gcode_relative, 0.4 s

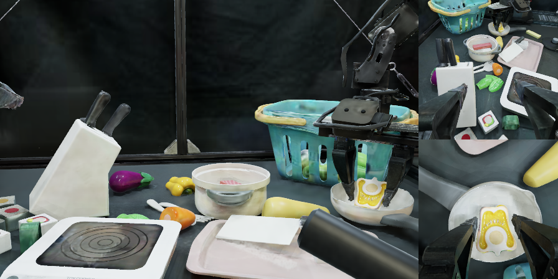R 88 -247 34, -5 5 -100, 67 75 1, 41. L 82 225 180, 17 -94 -28, -98 -20 8, 58. Camera -494 49 247, 97 -11 -21, -12 -99 0

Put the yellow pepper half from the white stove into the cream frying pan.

T1 G91 G1 X-0.7 Y0.0 Z-1.9 A0.0 B0.1 C0.2 S54.3
